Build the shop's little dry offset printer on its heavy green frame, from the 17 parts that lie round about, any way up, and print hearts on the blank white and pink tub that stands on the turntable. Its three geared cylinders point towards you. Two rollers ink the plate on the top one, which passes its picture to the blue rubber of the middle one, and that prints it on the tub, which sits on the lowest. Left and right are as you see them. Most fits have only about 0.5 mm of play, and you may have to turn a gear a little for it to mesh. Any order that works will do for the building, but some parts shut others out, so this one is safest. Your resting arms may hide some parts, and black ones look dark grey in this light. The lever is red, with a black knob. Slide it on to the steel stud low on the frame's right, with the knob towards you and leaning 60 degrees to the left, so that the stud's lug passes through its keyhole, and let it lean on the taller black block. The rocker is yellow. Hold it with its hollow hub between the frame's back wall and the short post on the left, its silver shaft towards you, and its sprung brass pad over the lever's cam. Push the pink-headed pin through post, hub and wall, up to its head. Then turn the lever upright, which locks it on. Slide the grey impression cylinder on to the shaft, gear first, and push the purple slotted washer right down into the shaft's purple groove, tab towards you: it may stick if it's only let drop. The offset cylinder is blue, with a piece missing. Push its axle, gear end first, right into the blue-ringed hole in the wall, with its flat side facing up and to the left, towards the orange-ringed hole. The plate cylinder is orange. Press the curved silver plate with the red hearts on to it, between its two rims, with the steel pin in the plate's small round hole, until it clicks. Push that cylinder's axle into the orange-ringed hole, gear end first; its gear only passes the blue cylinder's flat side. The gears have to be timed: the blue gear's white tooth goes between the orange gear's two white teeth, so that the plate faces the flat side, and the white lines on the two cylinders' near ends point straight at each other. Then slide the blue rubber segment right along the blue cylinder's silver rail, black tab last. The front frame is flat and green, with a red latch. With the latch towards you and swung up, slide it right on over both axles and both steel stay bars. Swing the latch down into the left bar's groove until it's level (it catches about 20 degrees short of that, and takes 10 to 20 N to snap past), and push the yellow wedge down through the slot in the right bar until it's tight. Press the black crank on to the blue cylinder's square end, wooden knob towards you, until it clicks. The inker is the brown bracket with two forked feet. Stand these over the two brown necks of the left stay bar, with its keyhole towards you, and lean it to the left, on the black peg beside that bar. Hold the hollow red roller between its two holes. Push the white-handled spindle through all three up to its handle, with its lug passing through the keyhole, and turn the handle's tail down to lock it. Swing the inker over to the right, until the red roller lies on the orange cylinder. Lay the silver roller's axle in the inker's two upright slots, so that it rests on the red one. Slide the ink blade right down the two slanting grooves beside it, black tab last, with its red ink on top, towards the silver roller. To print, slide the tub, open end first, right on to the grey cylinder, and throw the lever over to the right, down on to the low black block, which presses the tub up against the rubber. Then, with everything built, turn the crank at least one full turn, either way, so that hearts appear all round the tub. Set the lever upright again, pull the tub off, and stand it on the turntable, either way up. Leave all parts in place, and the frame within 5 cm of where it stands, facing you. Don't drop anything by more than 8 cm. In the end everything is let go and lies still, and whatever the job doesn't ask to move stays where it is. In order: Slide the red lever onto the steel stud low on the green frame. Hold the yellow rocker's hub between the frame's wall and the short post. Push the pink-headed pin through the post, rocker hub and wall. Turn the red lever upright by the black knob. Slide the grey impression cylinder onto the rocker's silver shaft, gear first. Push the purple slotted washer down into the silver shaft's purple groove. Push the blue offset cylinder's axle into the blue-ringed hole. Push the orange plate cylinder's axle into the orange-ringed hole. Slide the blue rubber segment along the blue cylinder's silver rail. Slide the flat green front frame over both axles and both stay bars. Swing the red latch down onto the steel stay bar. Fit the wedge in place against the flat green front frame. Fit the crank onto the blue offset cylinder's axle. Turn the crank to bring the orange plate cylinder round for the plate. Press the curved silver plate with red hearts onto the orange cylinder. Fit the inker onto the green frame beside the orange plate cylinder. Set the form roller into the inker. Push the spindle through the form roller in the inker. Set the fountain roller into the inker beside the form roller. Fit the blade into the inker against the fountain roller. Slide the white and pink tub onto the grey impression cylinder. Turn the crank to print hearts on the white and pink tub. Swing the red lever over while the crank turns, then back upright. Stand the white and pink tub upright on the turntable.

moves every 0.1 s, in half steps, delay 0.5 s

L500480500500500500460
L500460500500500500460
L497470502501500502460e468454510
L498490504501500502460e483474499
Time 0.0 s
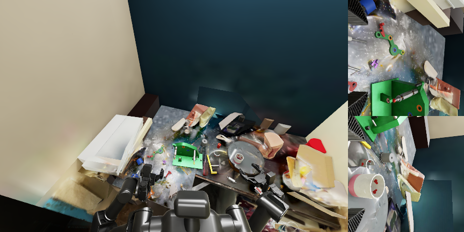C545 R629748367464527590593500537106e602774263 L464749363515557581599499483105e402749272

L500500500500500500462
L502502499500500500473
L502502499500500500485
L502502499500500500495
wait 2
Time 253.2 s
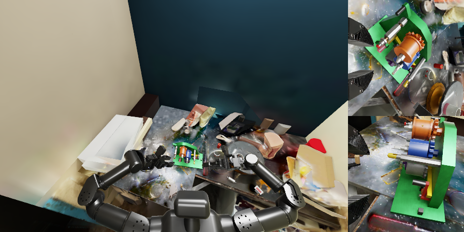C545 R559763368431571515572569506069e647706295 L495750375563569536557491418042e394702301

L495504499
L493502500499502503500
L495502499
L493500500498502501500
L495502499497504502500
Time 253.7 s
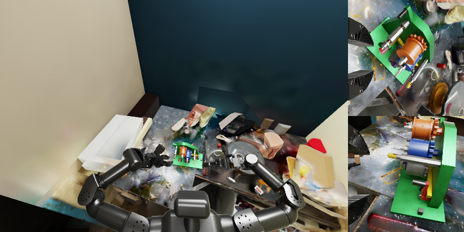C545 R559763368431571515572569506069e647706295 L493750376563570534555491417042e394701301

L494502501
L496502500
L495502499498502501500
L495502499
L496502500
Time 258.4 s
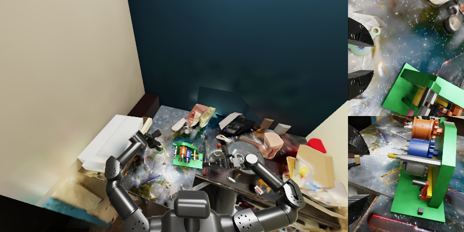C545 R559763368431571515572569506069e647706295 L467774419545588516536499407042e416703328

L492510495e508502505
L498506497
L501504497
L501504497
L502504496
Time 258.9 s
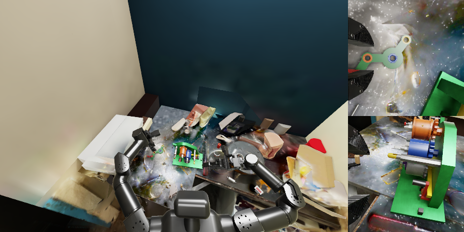C545 R559763368431571515572569506069e647706295 L453781421527596507530498405042e425703334

L502504496
L502504496
L502504496
L501504497
L501504497
L501504497
L501504497
L501504497
L501504497
L501504497
L502502499
L502502499
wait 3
L503514501
L505524501499502498500
L505526501
L504522502
L504512502
L505512501
L505514504
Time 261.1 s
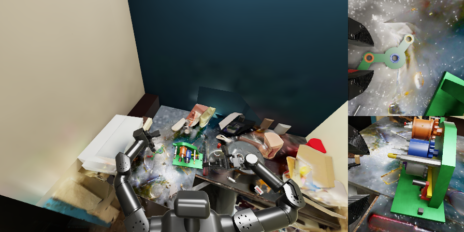C545 R559763368431571515572569506069e647706295 L454784421526596506529497404042e426704335

L507516503
L505514501499498498500
L504512502
L504512502
L504510502
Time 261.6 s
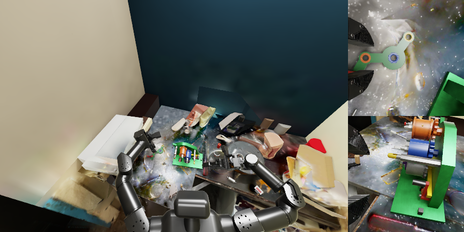C545 R559763368431571515572569506069e647706295 L455788421527596505529497404042e427707335

L504510502
L504508502
L504508500
L504506502
L504506502
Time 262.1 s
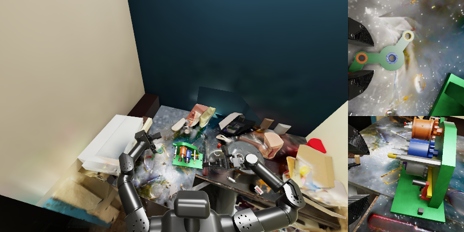C545 R559763368431571515572569506069e647706295 L455791421527596505530496405042e429709336

L503506501
L503506501
L503506501
L504506502
L504506502
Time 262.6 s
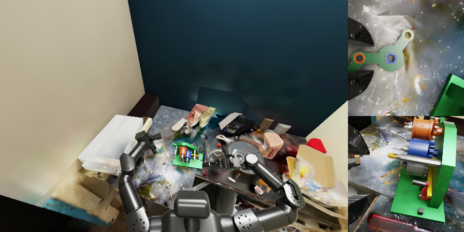C545 R559763368431571515572569506069e647706295 L456793421527596505530496405042e430710336

L504506502
L503506501
L503506501
L503502501
hold
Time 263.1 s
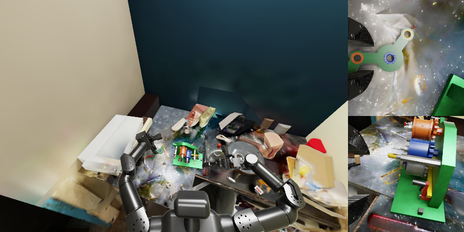C545 R559763368431571515572569506069e647706295 L456795421527596505530496405042e430711337

hold
hold
hold
hold
hold
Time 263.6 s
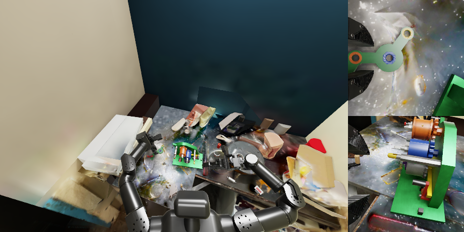C545 R559763368431571515572569506069e647706295 L457796421527596505530496405042e431711337

L501500502500500500460
L501500502500500500460
L500500500500500500469
L497502499500500500481
L497502499500500500481
L499500498500500500481
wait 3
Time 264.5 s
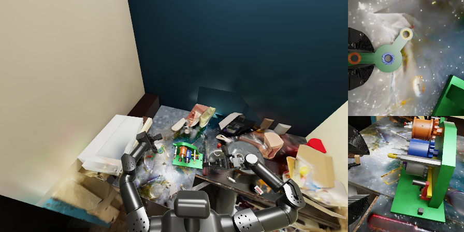C545 R559763368431571515572569506069e647706295 L457796422527596505530497405020e431711337

hold
L497480499
L498458501
L507454484500512504490
L516462465502524511490
L517478462502524511490
L516484472504520507490
L512490474504518507490
L511490475502518508490
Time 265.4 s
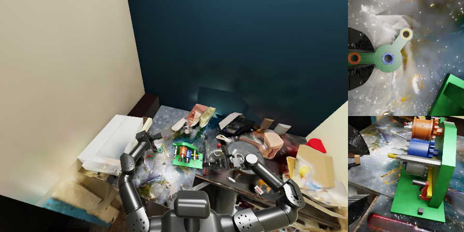C545 R559763368431571515572569506069e647706295 L457790420526596504527497404020e429708336

L510494485503512505490
L510494485503512505490
L509492480505516504490
L514490477505520504490
L513490478506518506490
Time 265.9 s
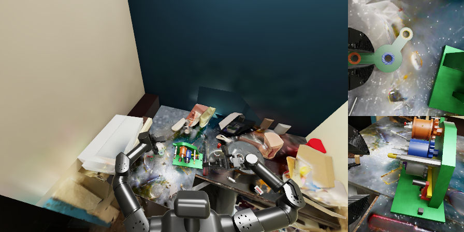C545 R559763368431571515572569506069e647706295 L461787412519598502509500400020e422703333

L514492477506518506490
L514490477507520503490
L514490477507520503490
L514492480507518503490
L517492481508518502490
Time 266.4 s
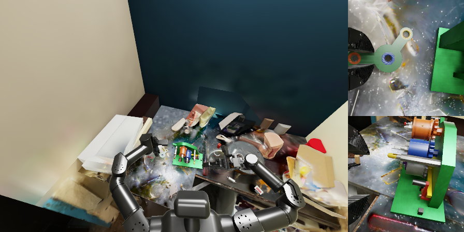C545 R559763368431571515572569506069e647706295 L464785407516599503495504400020e419701330

L514490480510518501490
L515490479510520501490
L515492482508518502490
L517492481507516500490
L517490481511518498490
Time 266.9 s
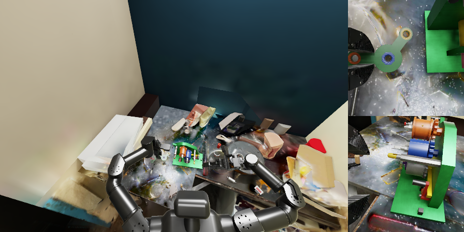C545 R559763368431571515572569506069e647706295 L468783401514599507479510403020e415699327

L515490479512518500490
L514492480510516501490
L517492481511516498490
L517490481512516497490
L518490480512518497490
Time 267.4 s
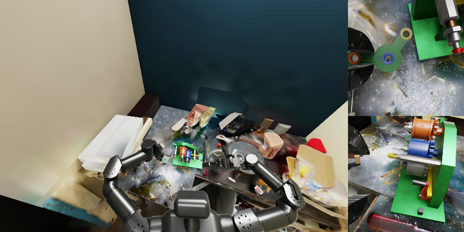C545 R559763368431571515572569506069e647706295 L472781396515598513464518408020e411698323

L518492483511516498490
L515492482511514498490
L519490482514516496490
L520490479514516496490
L517492481512512497490
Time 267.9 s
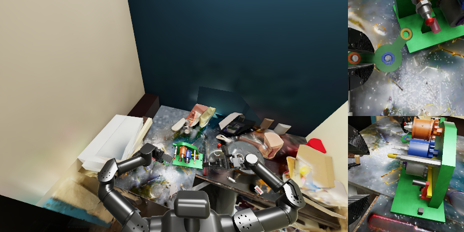C545 R559763368431571515572569506069e647706295 L476779391519596520451527417020e406697319

L518492483514512496490
L518490483516514495490
L521490480516514495490
L516492484512512497490
L518492483512510497490
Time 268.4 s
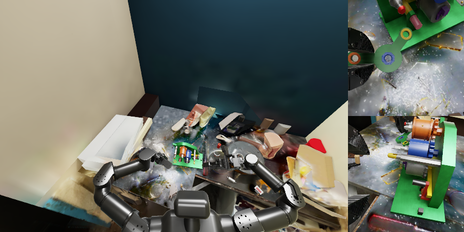C545 R559763368431571515572569506069e647706295 L481777387524593528442537427020e402698314

L519490484519510496490
L524492481519512496490
L518496483511510496490
L518496483514508496490
L519492484519506496490
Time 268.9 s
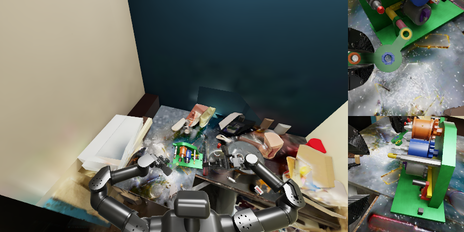C545 R559763368431571515572569506069e647706295 L485775383531587537437548440020e399699309

L523494477518508494490
L518496483514508496490
L519496484514506496490
L521492485519504496490
L524494481521504497490
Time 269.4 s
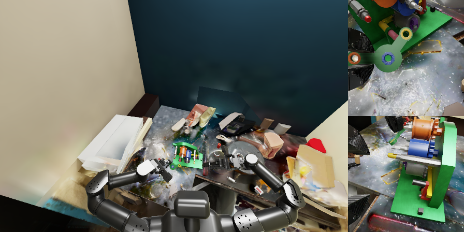C545 R559763368431571515572569506069e647706295 L490773380537580547434559452020e396701305

L520498483515504498490
L520500483514504496490
L524492486520504498490
L527496479520504498490
L522500482513502499490
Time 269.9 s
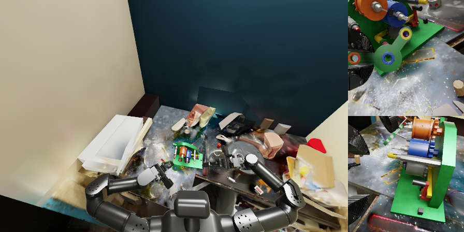C545 R559763368431571515572569506069e647706295 L496770377543568560435569469020e395704303

L520502483513500499490
L524494486521500499490
L530500480519500500490
L522506482512500500490
L521504485513500502490
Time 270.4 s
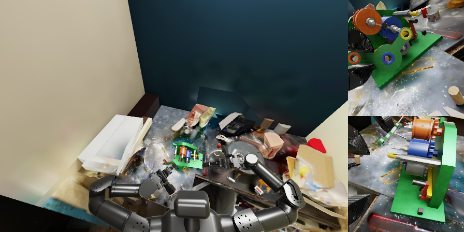C545 R559763368431571515572569506069e647706295 L501768374546557569436574481020e397708305

L521498492518496503490
L528500488520496502490
L520504490514498503490
L518506494512498504490
L518496499515496502490e531546512
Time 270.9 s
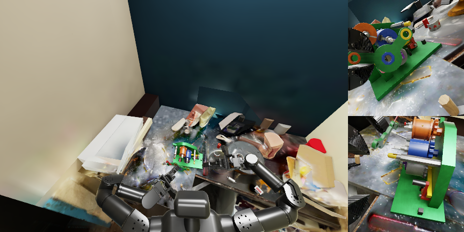C545 R559763368431571515572569506069e647706295 L506765371544543578436577494020e403715314

L522498498514496503490e530550508
L519498500514494503490
L519494500513496502490
L512500500505498501490
L508500505504498502490
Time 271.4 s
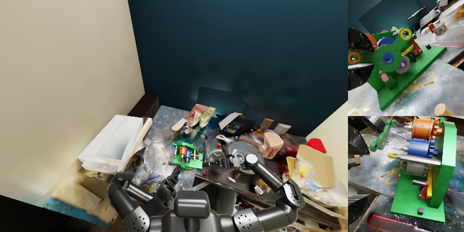C545 R559763368431571515572569506069e647706295 L511763370541533585434575503020e412722322

L507498508505498501490
L508496509
L506498510504500502490
L508498509
L508496509505498501490
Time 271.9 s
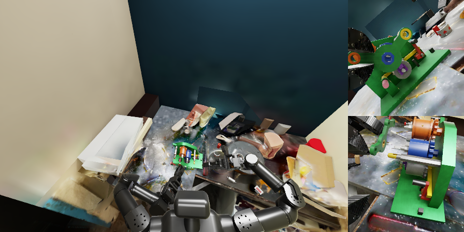C545 R559763368431571515572569506069e647706295 L514762370537526589432573507020e418731324

L505496509
L506498506
L506498506503500501490
L506498506
L506498506505500501490
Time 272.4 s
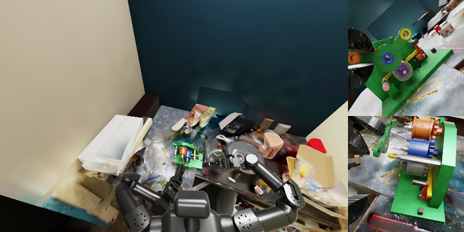C545 R559763368431571515572569506069e647706295 L516762372536524590431572508020e420732324

L506498506
L506500506
L506498506503498501490
L506496506
L506498506503500501490
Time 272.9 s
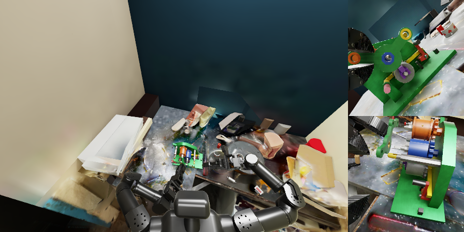C545 R559763368431571515572569506069e647706295 L517762373535521591431572510020e422733325

L505498504
L504498502
hold
hold
hold
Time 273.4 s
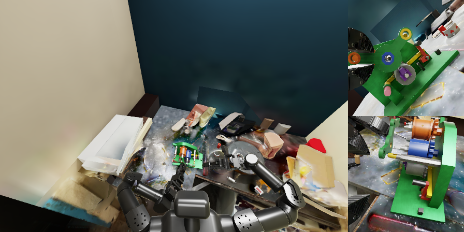C545 R559763368431571515572569506069e647706295 L518761375534520592430571510020e423733326

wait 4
L501502502497498499490
L502504499493496497490
L501504502
L499502503
L500500504
L500500504
L501500506
L500500507
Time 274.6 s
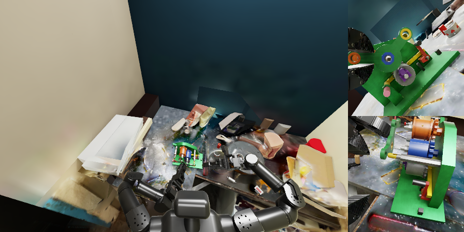C545 R559763368431571515572569506069e647706295 L518762375533522592431572508020e424734326

L500500507
L499500505
L500498504501500502490
L501498506
L501498506501500502490
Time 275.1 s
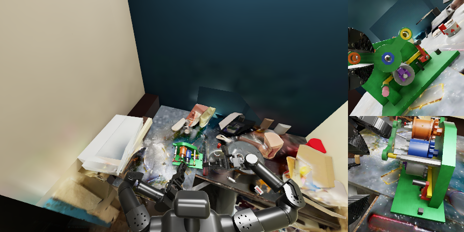C545 R559763368431571515572569506069e647706295 L519762376533522592431572508020e424733327

L501498506501500502490
L501498506
L501498506
L501498506
L501498506
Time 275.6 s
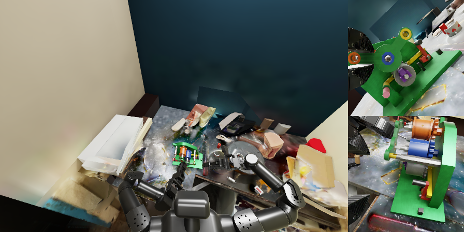C545 R559763368431571515572569506069e647706295 L519762378533522592430571508020e425733327

L501498506
L501498506
L501498506
L501500506501500502490
L500500507501498502490
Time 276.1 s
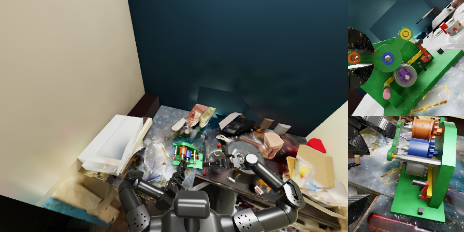C545 R559763368431571515572569506069e647706295 L519761379533522592430571508020e425732328

L500500507
L500500504
L500500504
L500500507
L500500507
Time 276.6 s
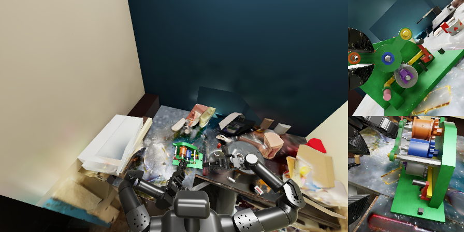C545 R559763368431571515572569506069e647706295 L519761381532522592429570508020e425731328

L500500507
L501500509
L501500506499500498490
L500500504
L500500504
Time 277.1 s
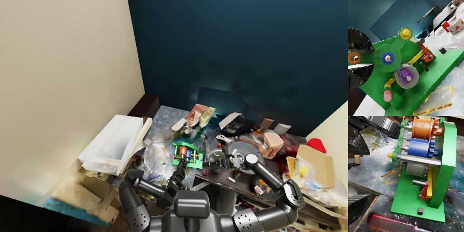C545 R559763368431571515572569506069e647706295 L520761382532522592429570508020e426731329

L500500507501498502490
L500498507
L500498507
L500500507500502500490
L500500500500500500490
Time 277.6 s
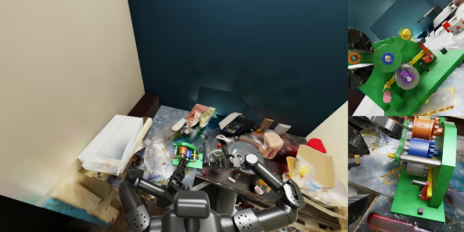C545 R559763368431571515572569506069e647706295 L520761384532522592430571508020e426730329

L500500500
hold
hold
hold
hold
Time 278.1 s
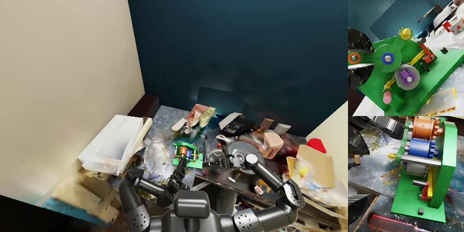C545 R559763368431571515572569506069e647706295 L520761385532522592429570508020e426730329

L500500500500502500522
L500500500500502500522
L499500498500500500519
L497504499498500501508
L497504499
hold
L498504497
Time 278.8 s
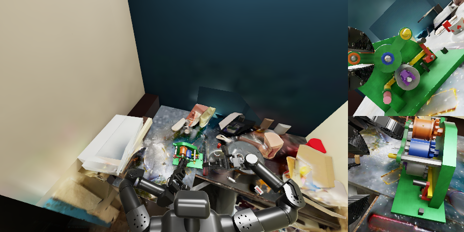C545 R559763368431571515572569506069e647706295 L520761385533521592429570509033e427730330

L498504497
L499504498
L499504498
L498504497
L496504498
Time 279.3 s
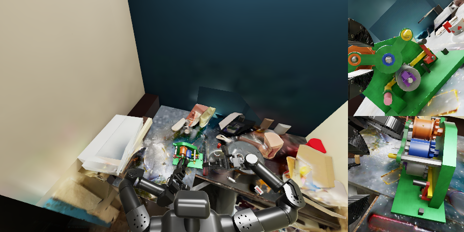C545 R559763368431571515572569506069e647706295 L520761385532522592429570508040e426730330

L499504498
L499504498
L497504499
L498504497
L499504498
L499504498
L497504499
L498504497
L499504498
L499504498
L496504498
L498504497
L499504498
L499504498
L499504498
L499504498
L499504498
L499504498
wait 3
L495498487
L491496477
L489496474
L491498482
L496500481
L497500479
L498500478
L498500480
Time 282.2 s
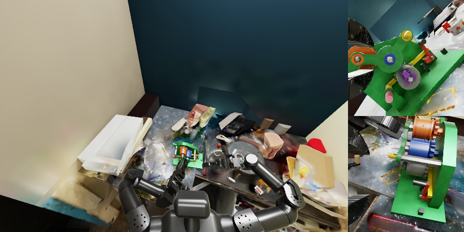C545 R559763368431571515572569506069e647706295 L519760381532522592429570509040e425730329

L497500483
L496502486
L497502488
L499500487
L498500489
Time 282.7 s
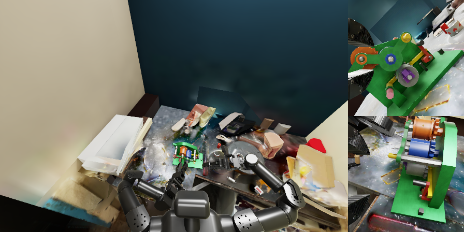C545 R559763368431571515572569506069e647706295 L518760376533522592429570508040e424731328

L499500491
L498500492
L499500491
L498500492
L499498494
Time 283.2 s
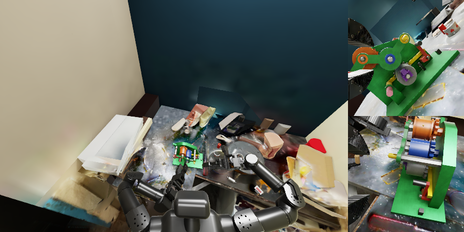C545 R559763368431571515572569506069e647706295 L518760373533522592429570508040e424733327

L508492498
L519488500
L516490500e508512498
L504496500e499510494
hold
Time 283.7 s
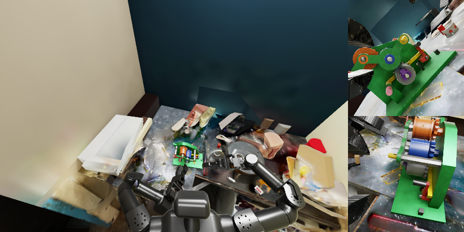C545 R559763368431571515572569506069e647706295 L518760371533522592429570508040e424734326

hold
hold
R497498507501498497500e496500509
R485494521503498493500e490502527
R463484543507496491500e479506550
